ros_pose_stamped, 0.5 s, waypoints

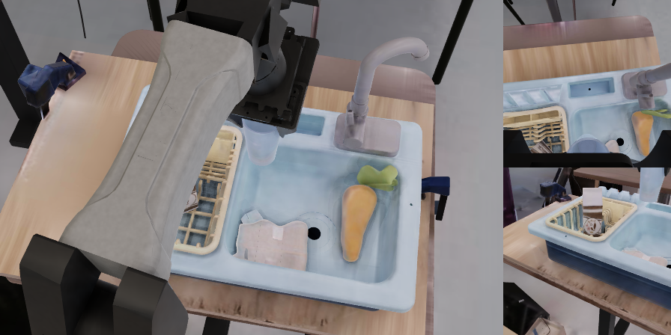R 420 -73 191, 44 -8 -90, -12 -99 4, 45. Camera 8 -143 786, 51 10 -85, 19 -98 0
pose: {position: {x: 0.4201, y: -0.0730, z: 0.1912}, orientation: {x: 0.972, y: -0.052, z: 0.227, w: 0.031}}
gripper: {position: 0.0450}

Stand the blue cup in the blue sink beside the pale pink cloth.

pose: {position: {x: 0.4217, y: -0.1120, z: 0.1496}, orientation: {x: 0.964, y: -0.063, z: 0.257, w: 0.017}}
gripper: {position: 0.0378}
